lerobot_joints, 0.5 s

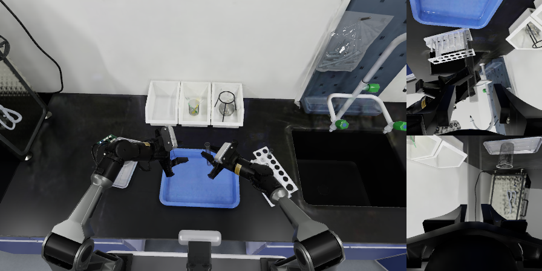R joints 22 86 -55 -76 -33 59, 357 -28 277, 56 78 -27, -83 55 -11, 19. L joints -17 84 -81 -44 58 71, 324 63 325, 35 -72 -60, 93 32 17, 48. Camera -88 -5 1052, 55 0 -83, 2 -100 2
{"right_j1.pos": 22.1, "right_j2.pos": 86.2, "right_j3.pos": -54.7, "right_j4.pos": -76.0, "right_j5.pos": -32.9, "right_j6.pos": 58.7, "right_grip.pos": 22, "left_j1.pos": -17.0, "left_j2.pos": 83.8, "left_j3.pos": -80.7, "left_j4.pos": -43.6, "left_j5.pos": 58.3, "left_j6.pos": 70.8, "left_grip.pos": 55}

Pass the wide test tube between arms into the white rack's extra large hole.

{"right_j1.pos": 9.8, "right_j2.pos": 80.7, "right_j3.pos": -48.7, "right_j4.pos": -76.3, "right_j5.pos": -34.0, "right_j6.pos": 59.4, "right_grip.pos": 7, "left_j1.pos": -10.4, "left_j2.pos": 81.2, "left_j3.pos": -72.4, "left_j4.pos": -49.4, "left_j5.pos": 62.2, "left_j6.pos": 94.0, "left_grip.pos": 38}
